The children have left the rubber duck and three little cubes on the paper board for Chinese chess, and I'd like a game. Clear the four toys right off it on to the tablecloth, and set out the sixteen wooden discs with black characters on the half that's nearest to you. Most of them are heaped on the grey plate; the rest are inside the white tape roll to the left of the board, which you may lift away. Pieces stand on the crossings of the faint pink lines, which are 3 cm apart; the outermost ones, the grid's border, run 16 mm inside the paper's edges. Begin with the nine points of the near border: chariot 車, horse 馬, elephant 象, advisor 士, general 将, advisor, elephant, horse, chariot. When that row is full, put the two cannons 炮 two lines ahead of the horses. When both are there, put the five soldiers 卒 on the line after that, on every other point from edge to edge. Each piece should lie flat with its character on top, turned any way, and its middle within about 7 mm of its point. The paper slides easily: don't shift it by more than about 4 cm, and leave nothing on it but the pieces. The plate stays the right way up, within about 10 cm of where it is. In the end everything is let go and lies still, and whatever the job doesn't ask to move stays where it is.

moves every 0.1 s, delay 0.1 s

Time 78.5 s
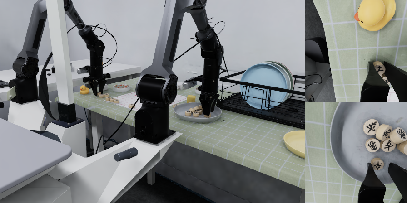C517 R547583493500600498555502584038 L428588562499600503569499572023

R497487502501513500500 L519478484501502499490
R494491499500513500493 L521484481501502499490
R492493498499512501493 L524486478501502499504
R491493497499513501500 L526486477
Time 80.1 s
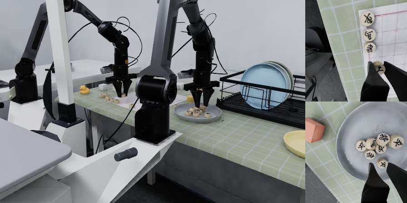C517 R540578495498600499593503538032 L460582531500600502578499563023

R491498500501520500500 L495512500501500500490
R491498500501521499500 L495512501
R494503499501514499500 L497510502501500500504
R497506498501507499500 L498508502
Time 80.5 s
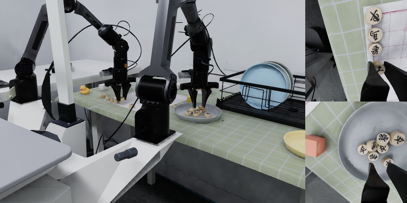C517 R538579495497600498599503516032 L459586530500600502578499563023

R498507498 L499506502501500500490
R499507498500500500500 L498505502
R499508497 L498505502501500500504
R498509496 L498505502
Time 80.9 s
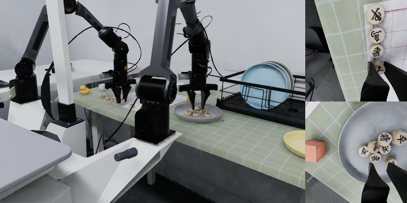C517 R537581494498600499599503513032 L459588530500600502578499563023

R498508497 L499504502500500501490
R499507498 L499502502
R500507498 L499500502501501500504
R499505498 L500499503
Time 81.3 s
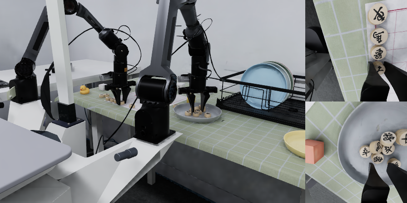C517 R537583494497600499599503512032 L459590530499600502578499563023

R499503498 L500498503501501500490
R500502498 L500498502
R500502499 L500498502501500500504
R499502499 L500499502
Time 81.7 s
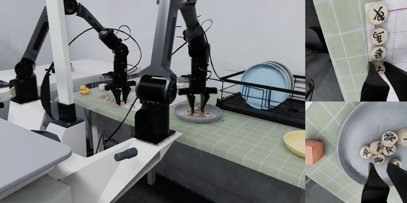C517 R537583494497600499599503512032 L459590530499600502578499563023

L500499502501500500490
hold
L501499501500500499504
hold
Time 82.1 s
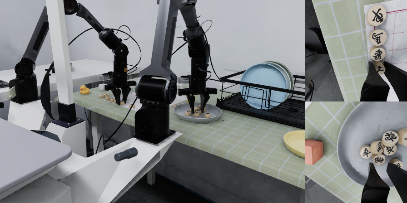C517 R537584494497600499599503512032 L459590531499600503578499563023

L501499500500500499490
R501505499
R501511499 L500499500500500500504
R501511499
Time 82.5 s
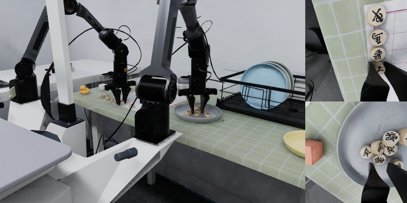C517 R537585493497600499599503513032 L459590531499600503578499563023

R501508500 L500499500500500500490
R500502506
R499498512 L500499500500500500504
R499497514
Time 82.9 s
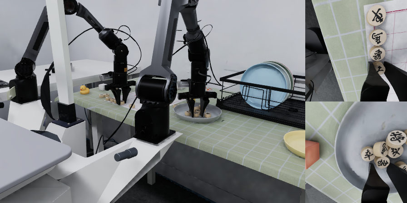C517 R537587494497600499599503513032 L459590531499600503578499563023

R499496514 L500500500500500500490
R499498506
R499500501 L500500500500500500504
R499500500499500500485 L500500500500500500516
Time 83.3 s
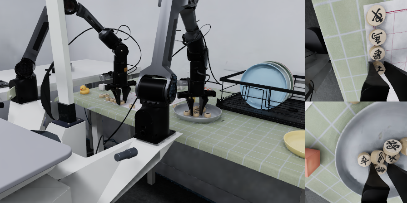C517 R536587497498600500599502513032 L459590531499600503578499563023

R500500500499500500485 L500500500500500500515
R499499499499501500493 L500500500500500500509
R499499500499500500494
R499499500499500500494
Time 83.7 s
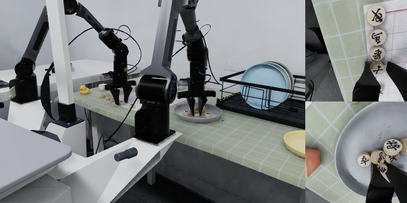C517 R536587497498600500599502513023 L459590531499600503578499563037

R500499500499500500494
R500490500500500500504 L502487500
R500480501 L504475501500500499500
R501472502 L497476505500507500500
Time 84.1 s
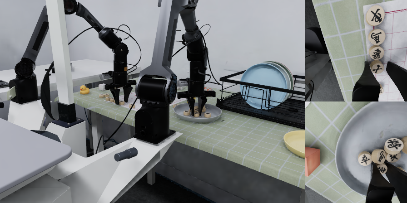C517 R536587496498600498599503513023 L459588531500600503578498563037

R502466504 L490484508500514501500
R491472509503496499500 L487492510500520502495
R479478512502492499500 L485495510500522503495
R470484516502489500500 L485496510500523503500
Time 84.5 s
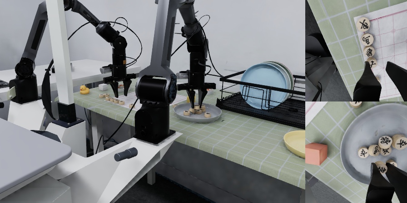C517 R535579497498600498599502514023 L458582534502600503586497550035

R467487517502489500500 L485497511500523503500
R465490518502489500500 L485497513500523502500
R462492518502489500500 L485498514501524501500
R460493519502490501500 L485498515501523501500
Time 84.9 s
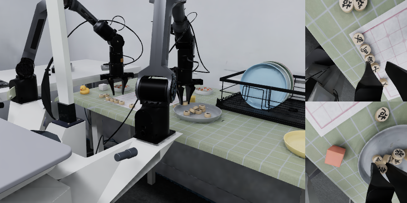C517 R523577501498600497596503528023 L454581539502600503596498527033

R460494519501490501500 L487498515501522501500
R471495515501493501500 L491499511501516501500
R470497514501494501500 L491499511501516500500
R466498515501493501500 L489499513501517500500
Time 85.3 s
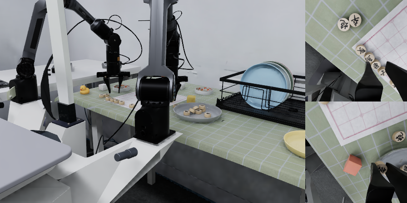C517 R511576506498600498592502540023 L449580543501600502600498505033

R471499513501495501500 L490500512501515500500
R467499514501493500500 L490500512501516500500
R464500515500492500500 L489500513501518500500
R472500513500494501500 L491500511501515500500
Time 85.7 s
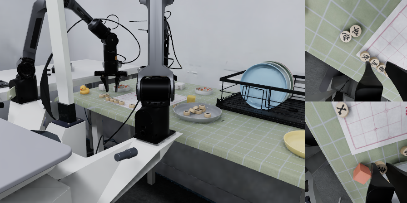C517 R502576509498600498589502546023 L447580547502600502600498490033

R470500513501493501500 L490500512501517500500
R468501514501492501500 L489500514501519501500
R464503516501490500500 L487500516501522501500
R463504516500489500500 L486501516501523500500
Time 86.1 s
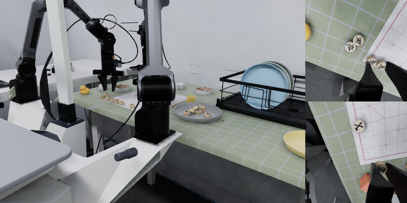C517 R490577514498600498583503556023 L443580552502600502595499468033

R466506514500489501500 L486501516501523500500
R469507513501489500500 L487502515501523500500
R481511507501493500500 L489502514501523500500
R493514501501496501500 L489503513500523501500
